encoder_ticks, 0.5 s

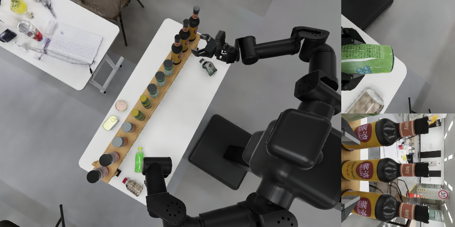R joints -11 -69 37 -111 -70 -3 -33, 543 -348 248, 96 0 -28, 0 -100 0, 90. L joints -100 41 -147 -90 -105 -67 19, 330 457 87, -30 39 -87, 79 61 0, 46. Camera 397 176 1124, 7 -12 -99, -86 -51 0
1927,1262,2464,781,1255,2019,1677,90,906,2509,376,1024,852,1282,2263,46

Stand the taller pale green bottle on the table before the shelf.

1928,1210,2455,731,1119,2114,1639,93,886,2539,447,965,909,1313,2197,33
